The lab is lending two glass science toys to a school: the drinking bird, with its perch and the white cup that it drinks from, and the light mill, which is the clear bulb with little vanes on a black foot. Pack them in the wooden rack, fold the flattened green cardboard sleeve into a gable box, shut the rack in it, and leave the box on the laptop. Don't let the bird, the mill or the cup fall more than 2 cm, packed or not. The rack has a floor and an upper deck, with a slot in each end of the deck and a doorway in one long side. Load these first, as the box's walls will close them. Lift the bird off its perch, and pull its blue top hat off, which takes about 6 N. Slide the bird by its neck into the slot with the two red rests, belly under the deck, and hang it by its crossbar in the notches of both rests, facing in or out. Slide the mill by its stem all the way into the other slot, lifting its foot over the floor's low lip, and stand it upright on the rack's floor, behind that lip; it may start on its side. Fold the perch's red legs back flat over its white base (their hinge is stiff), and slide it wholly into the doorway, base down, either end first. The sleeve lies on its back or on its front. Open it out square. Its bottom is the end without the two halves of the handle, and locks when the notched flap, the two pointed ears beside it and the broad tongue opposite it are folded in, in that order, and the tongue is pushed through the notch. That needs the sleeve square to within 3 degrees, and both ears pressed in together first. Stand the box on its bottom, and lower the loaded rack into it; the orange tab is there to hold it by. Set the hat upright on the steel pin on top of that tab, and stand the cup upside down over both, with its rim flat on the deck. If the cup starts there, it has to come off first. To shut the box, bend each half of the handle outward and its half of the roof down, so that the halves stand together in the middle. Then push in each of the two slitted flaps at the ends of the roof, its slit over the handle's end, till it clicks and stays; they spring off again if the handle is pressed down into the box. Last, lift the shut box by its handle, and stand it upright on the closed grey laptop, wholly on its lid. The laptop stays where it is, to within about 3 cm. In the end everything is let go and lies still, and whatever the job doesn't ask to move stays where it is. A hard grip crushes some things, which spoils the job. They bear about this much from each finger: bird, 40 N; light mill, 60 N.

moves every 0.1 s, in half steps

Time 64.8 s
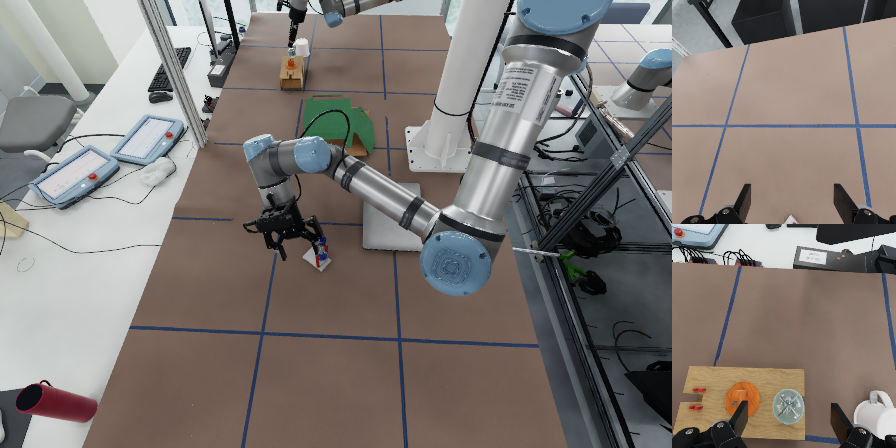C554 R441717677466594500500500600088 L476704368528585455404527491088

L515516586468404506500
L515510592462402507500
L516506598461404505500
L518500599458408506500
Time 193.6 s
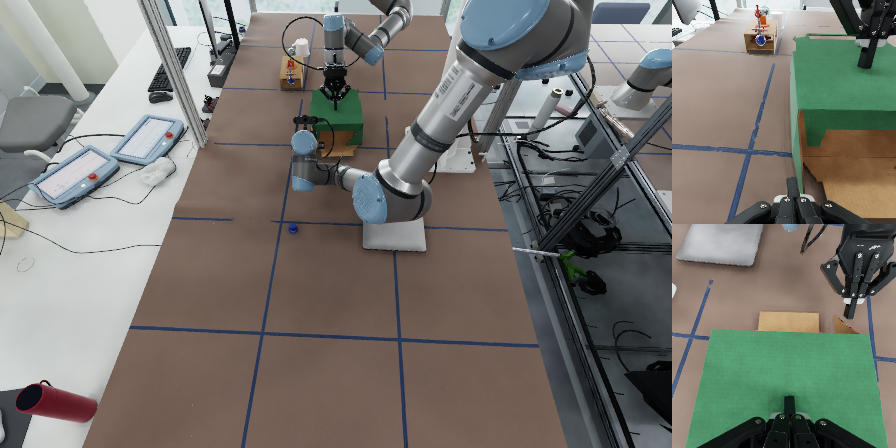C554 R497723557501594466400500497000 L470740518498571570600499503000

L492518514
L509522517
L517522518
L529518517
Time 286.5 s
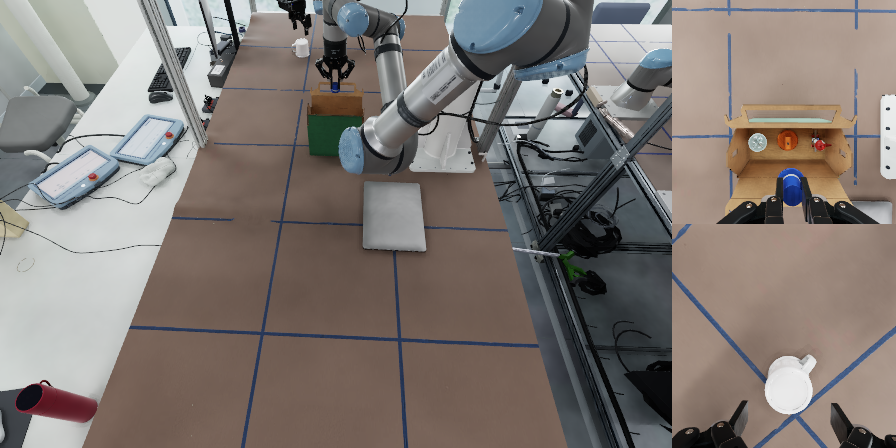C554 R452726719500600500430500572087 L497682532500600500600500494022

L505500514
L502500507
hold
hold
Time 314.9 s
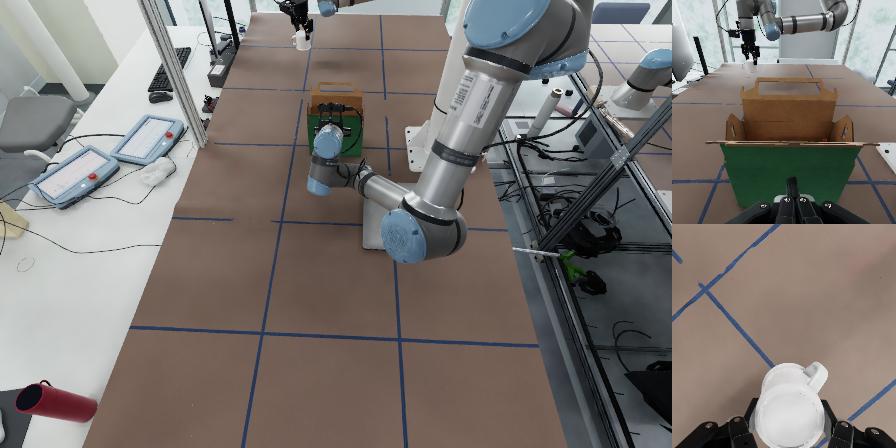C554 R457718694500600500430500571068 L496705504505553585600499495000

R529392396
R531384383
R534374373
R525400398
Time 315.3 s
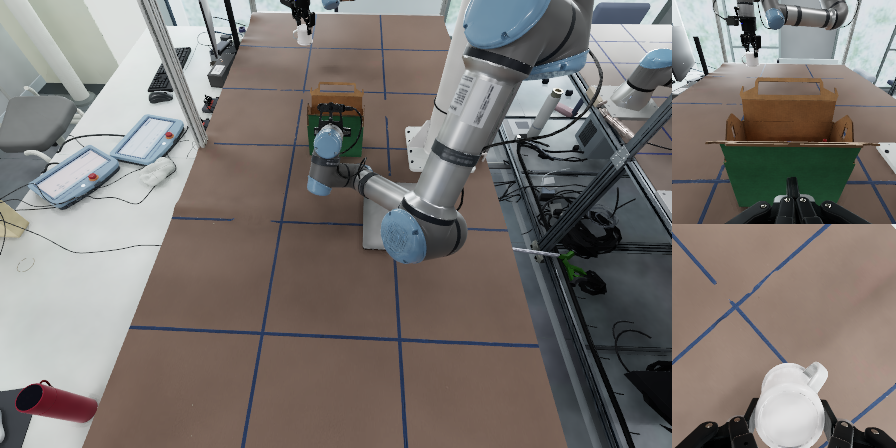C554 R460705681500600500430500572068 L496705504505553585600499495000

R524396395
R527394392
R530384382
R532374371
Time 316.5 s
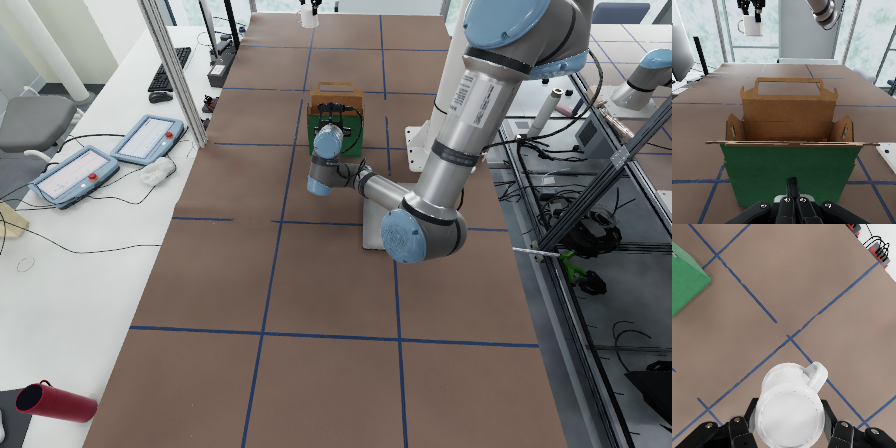C554 R470667643500600500430500572068 L496705504505553585600499495000

R504478478
R501488488
R499494494
R498496496
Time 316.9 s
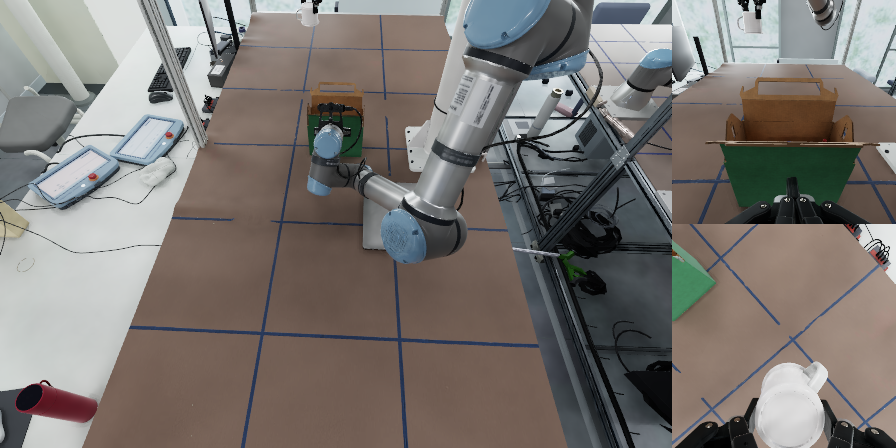C554 R471665641500600500430500572068 L496705504505553585600499495000

hold
hold
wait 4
R499506479500494500490
R493516417503482500490
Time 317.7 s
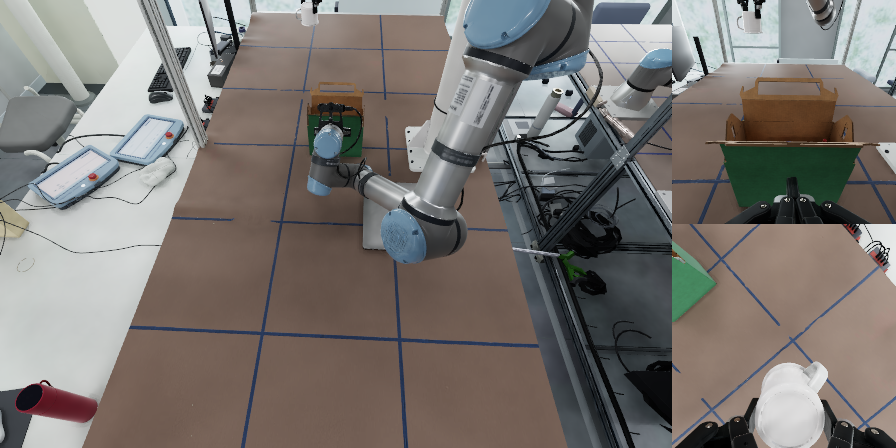C554 R470665640500600500430500571068 L496705504505553585600499495000

R494528322505462496490
R507538214508440496490
R510532246507448498490
R538534175505434496490
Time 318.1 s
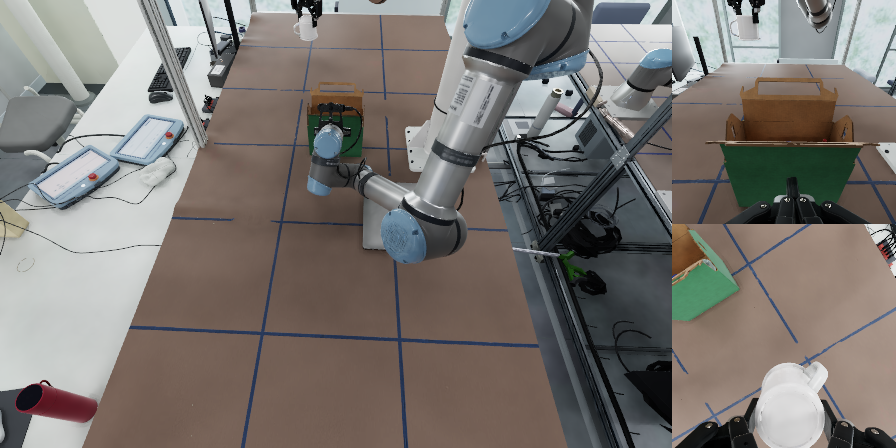C554 R470669614501600503417499556068 L496705504505553585600499495000

R537524252504450498490
R573520186501438498490
R563512259500454500490
R601504202496444499490
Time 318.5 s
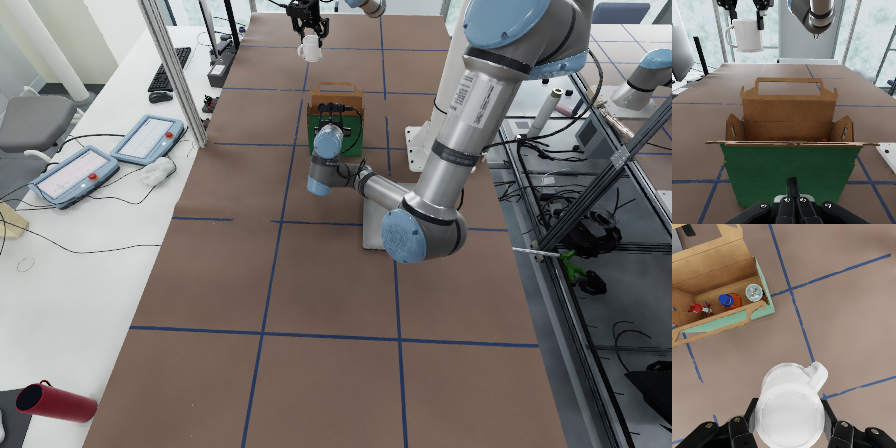C554 R476672581501600504407499536068 L496705504505553585600499495000

R583500274496458499490
R614490240493450500490
R592490306496462499490
R605482299494460501490
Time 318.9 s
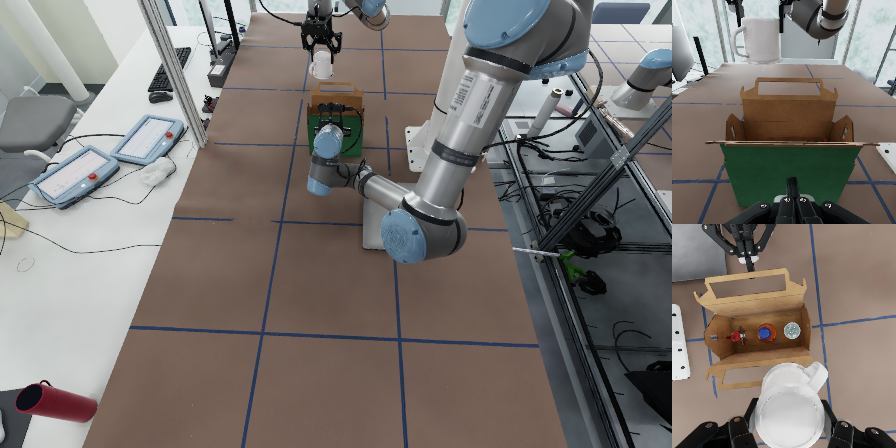C554 R486672555500600502402500519068 L496705504505553585600499495000

R595480331496468499490
R572484376496476499490
R549488419497486500490
R528492456498492499490
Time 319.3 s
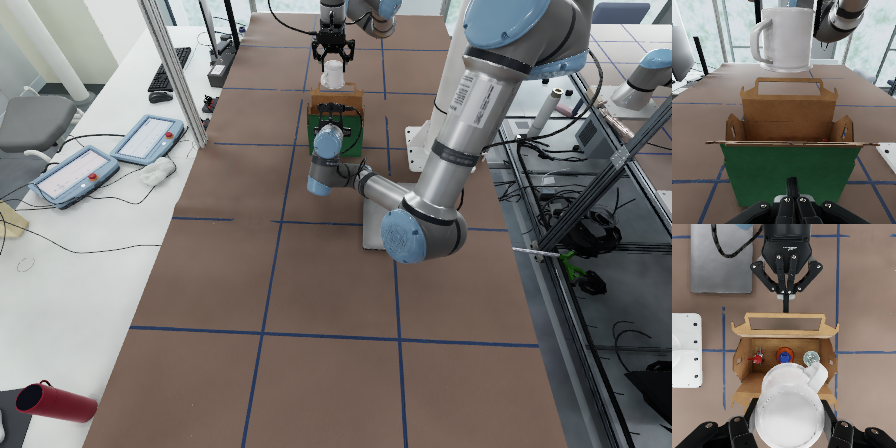C554 R496670536500600500400500507068 L496705504505553585600499495000

R514496478
R507498490
R504498495
hold
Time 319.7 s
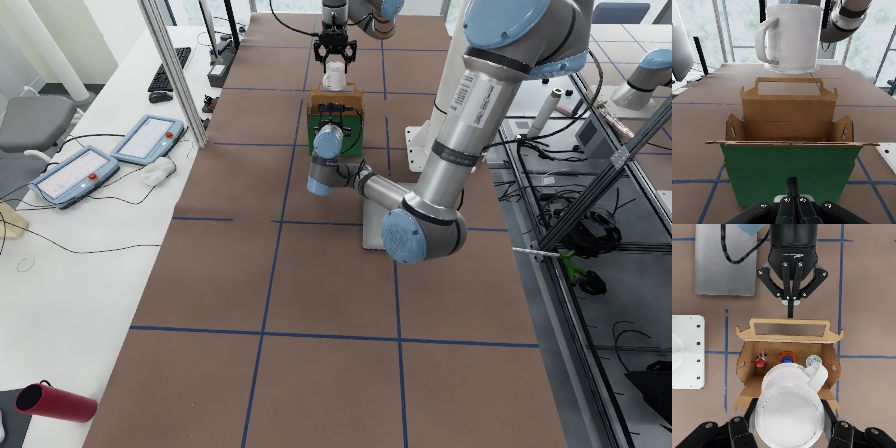C554 R497669534500600500400500505068 L496705504505553585600499495000

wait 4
R499512502
R499524502
R499536502
R498546503
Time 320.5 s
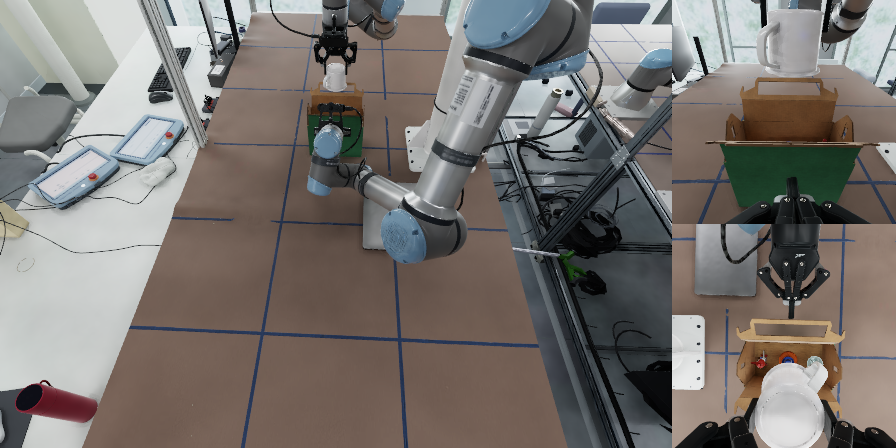C554 R498671534501600500400501505068 L496705504505553585600499495000

R498550503
R498552503
R499552502
R500552503
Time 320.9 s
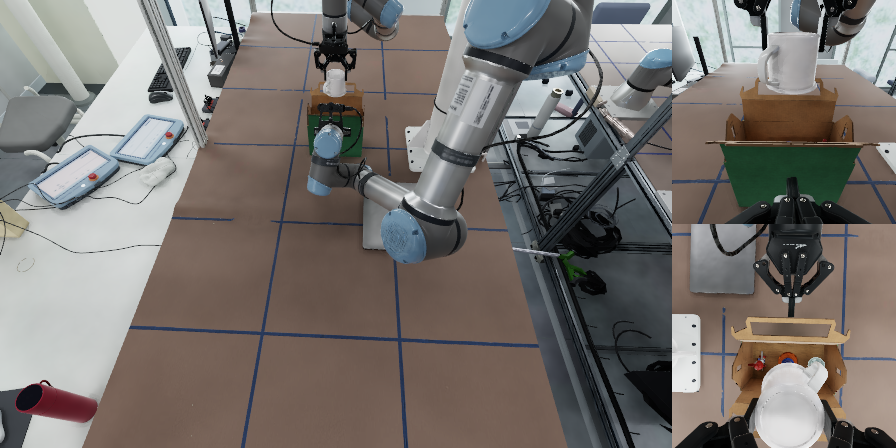C554 R497677534501600500400501505068 L496705504505553585600499495000

R500552503
R500552503
R499554502
R499554502
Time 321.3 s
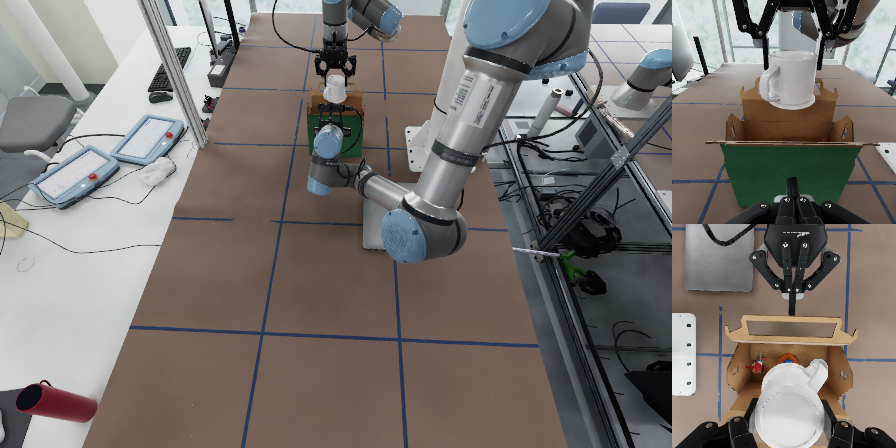C554 R498683534501600500400501505068 L496705504505553585600499495000

R499554502
R499552502
R499552502
R499552502
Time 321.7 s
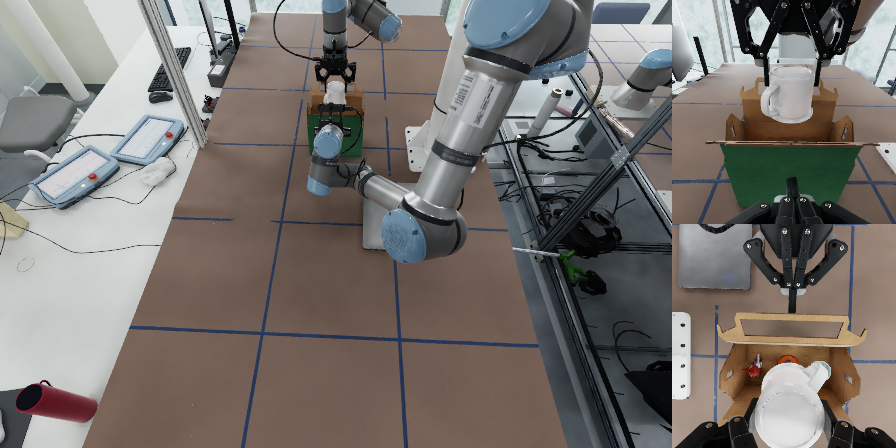C554 R497688534501600500400501505068 L496705504505553585600499495000

R500552503
R500554503
R500554503
R499554502
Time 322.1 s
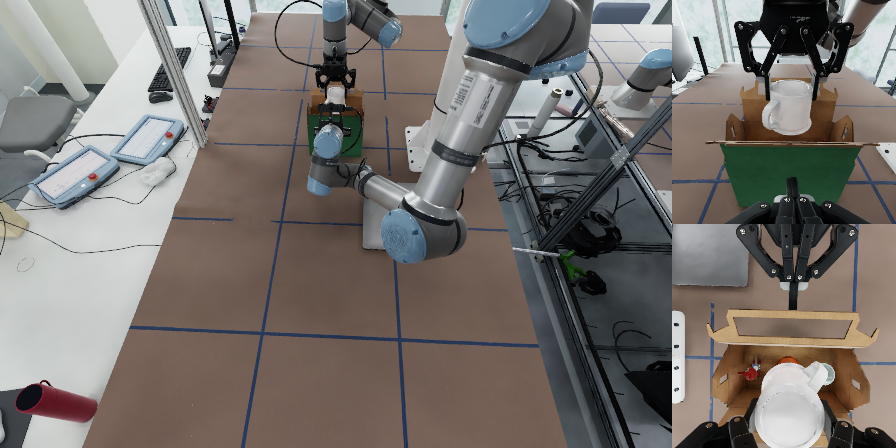C554 R498694534501600500400501505068 L496705504505553585600499495000

R499552502
R499552502
R499552502
R500552503
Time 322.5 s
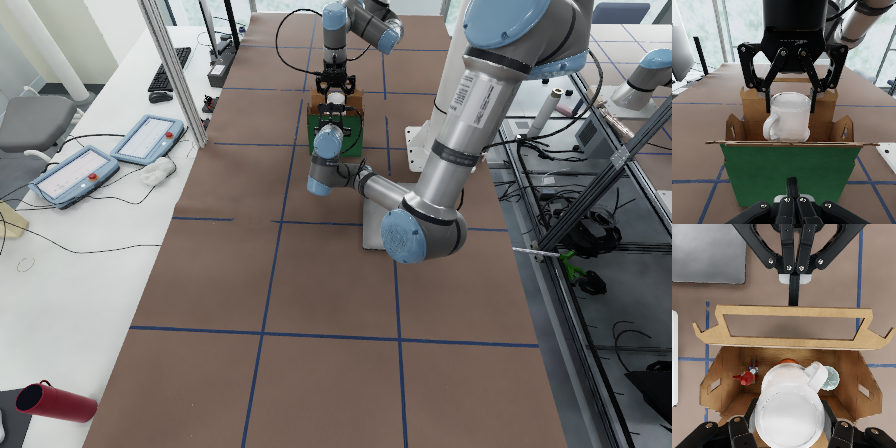C554 R497700534501600500400501505068 L496705504505553585600499495000

R500554503
R499554504
R499552504
R498550503
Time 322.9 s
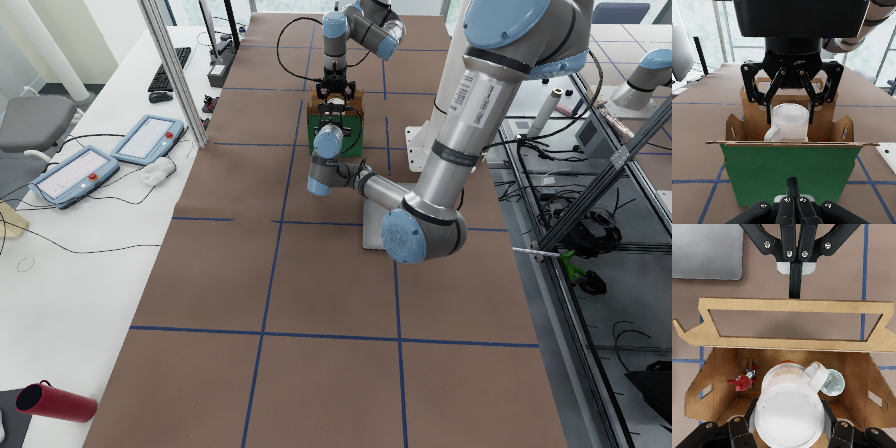C554 R497706534501600500400501505068 L496705504505553585600499495000

R499540502
R499538502
R500534503
R500534503
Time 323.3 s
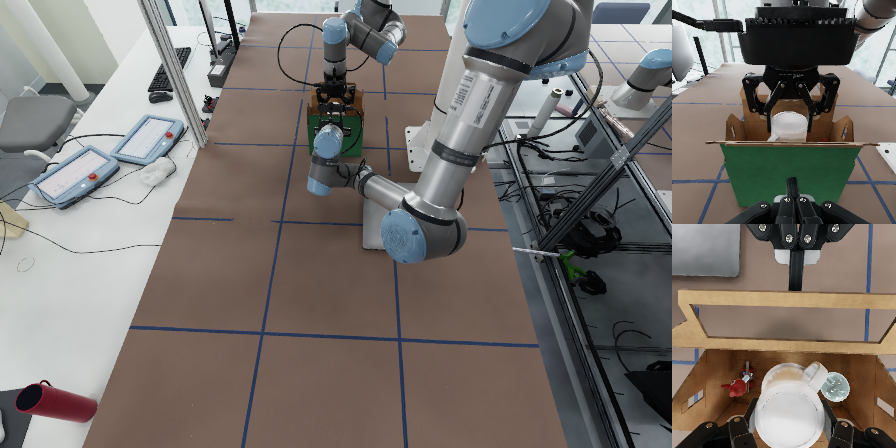C554 R497711534501600500400501505068 L496705504505553585600499495000

R500532503
R500530503
R499528502
R499526502
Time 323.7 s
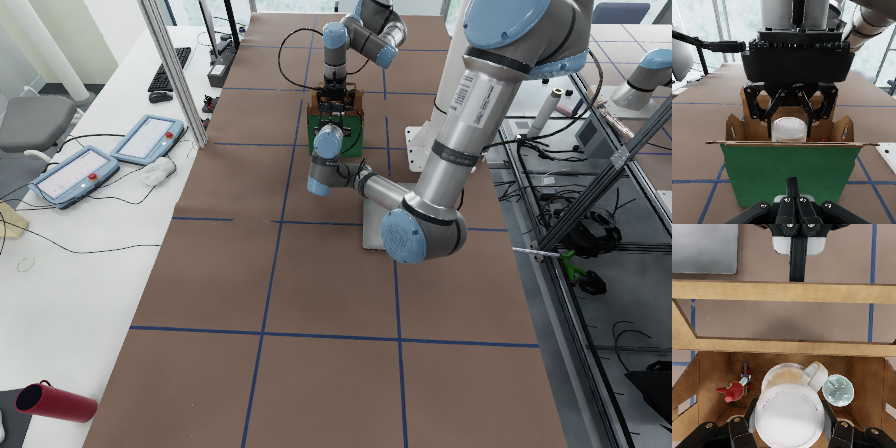C554 R497714534501600500400501505068 L496705504505553585600499495000

R499524502
R500522503
R500520503
R500518503
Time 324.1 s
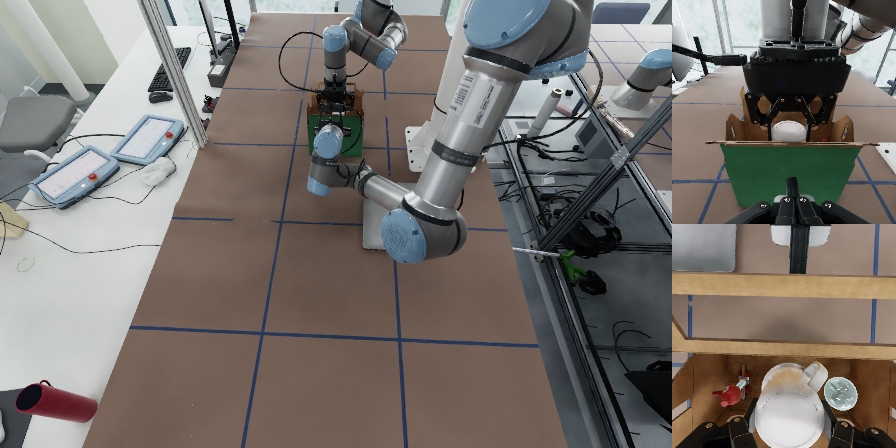C554 R497716534501600500400501505068 L496705504505553585600499495000

R500516503
R500514503
R500514503
R498514503
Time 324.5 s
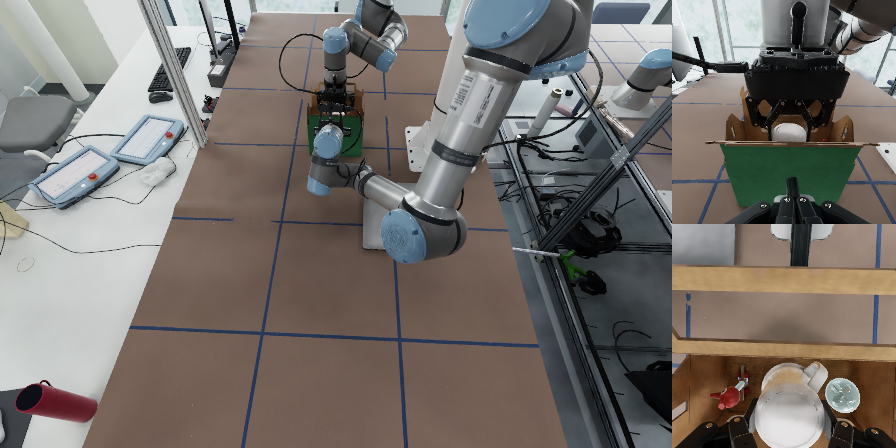C554 R498718534501600500400501505068 L496705504505553585600499495000

R498512503
R498512503
R500512503
R500512503
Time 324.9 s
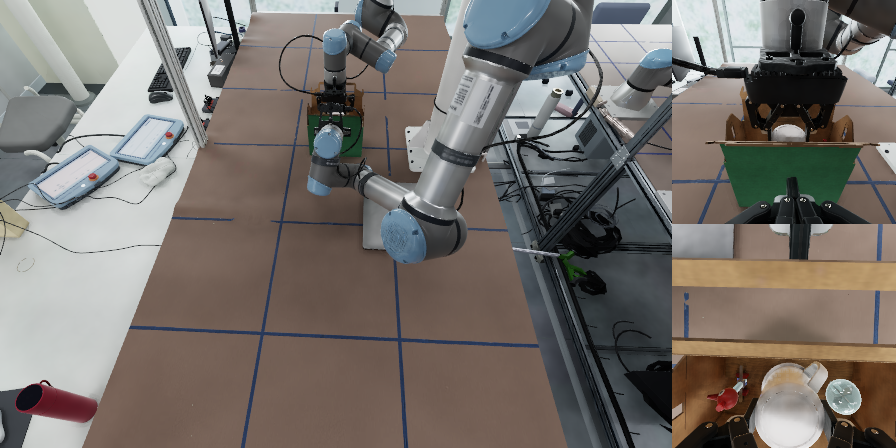C554 R497719534501600500400501505068 L496705504505553585600499495000

R500512503
R500512503
R500512503
R499512502
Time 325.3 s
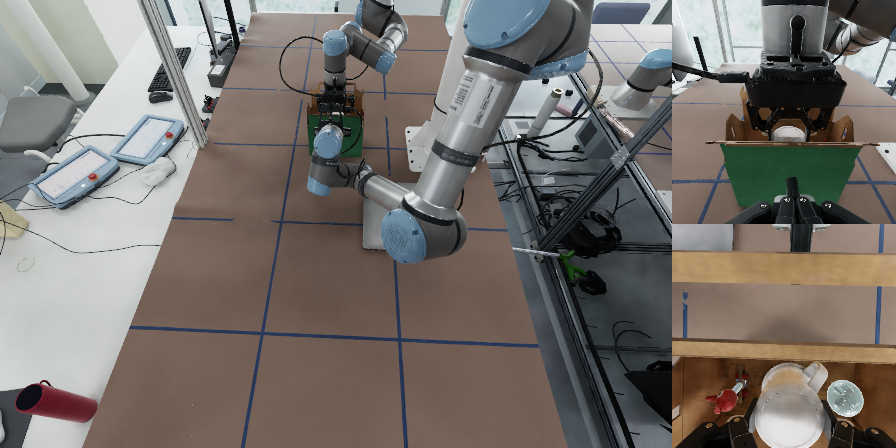C554 R497720534501600500400501505068 L496705504505553585600499495000

R499510502
R499508502
R500506503
R500506503
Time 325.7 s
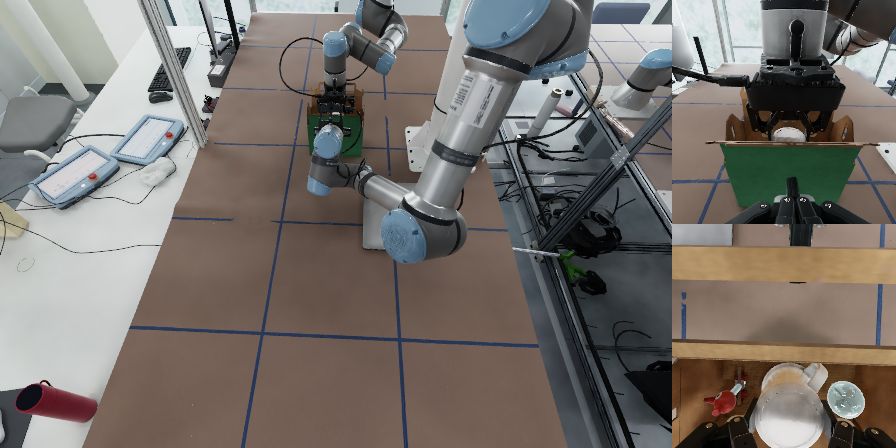C554 R497720534501600500400501505068 L496705504505553585600499495000

R500504503
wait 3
R500502500
R500502500
R500504500
R500506500
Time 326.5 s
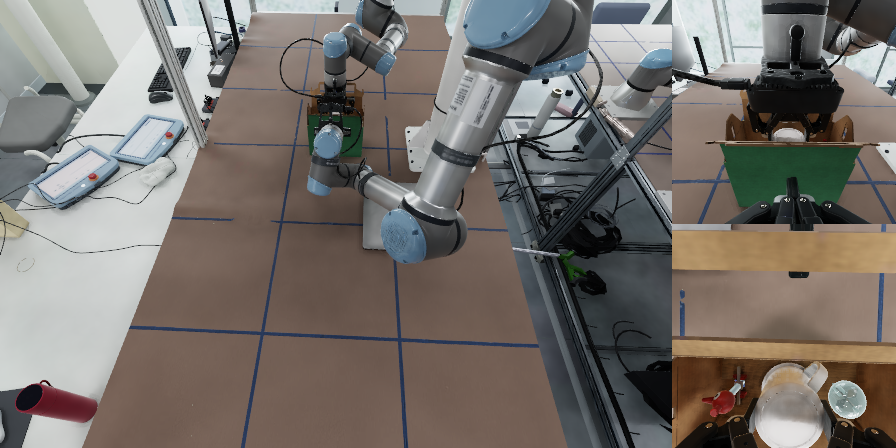C554 R497721534500600500400500505068 L496705504505553585600499495000

R500508500
R500508500
R500508500
R500508500
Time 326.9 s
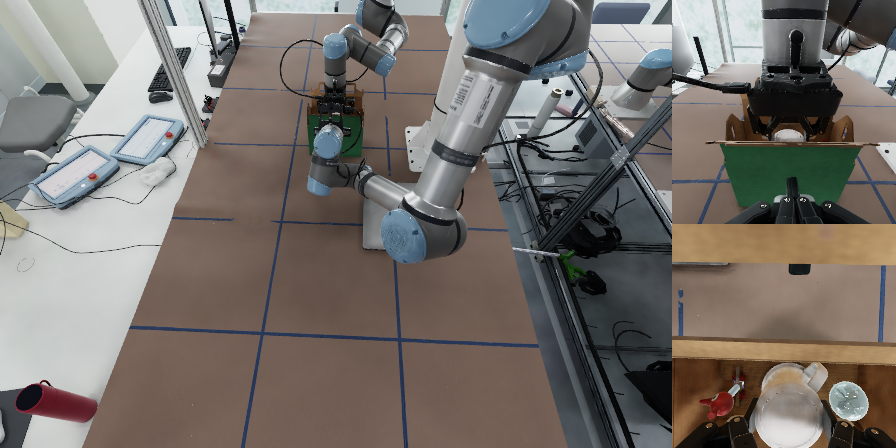C554 R497722534500600500400500505068 L496705504505553585600499495000

R500508500
R500508500
R498506499
R498506499
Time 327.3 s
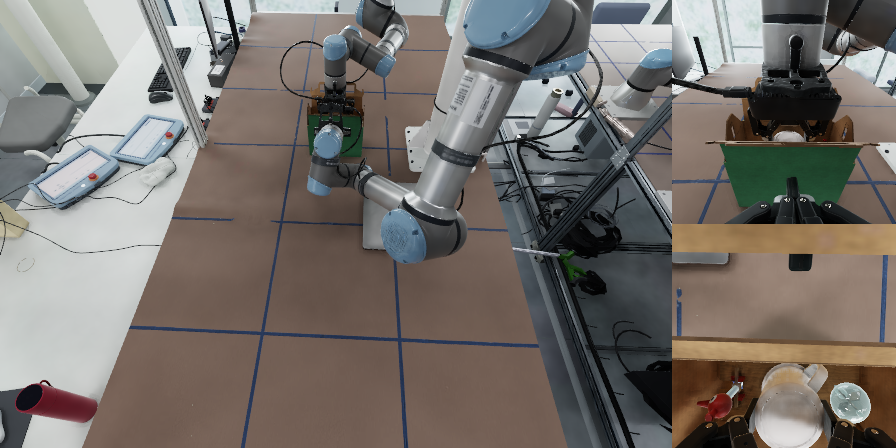C554 R497723534500600500400500505068 L496705504505553585600499495000

R498506499
R500508500
R500508500
R500500500
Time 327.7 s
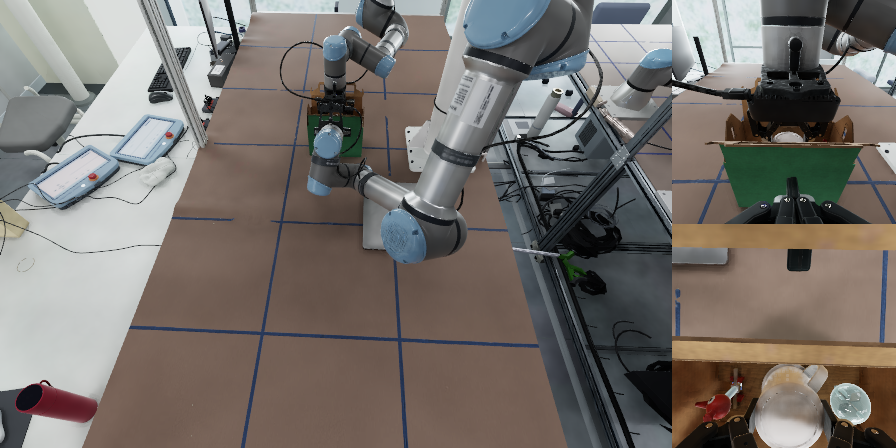C554 R497724534500600500400500505068 L496705504505553585600499495000

hold
R502498501
R502496501
R500494503
R500492503
R502492501
R500492500
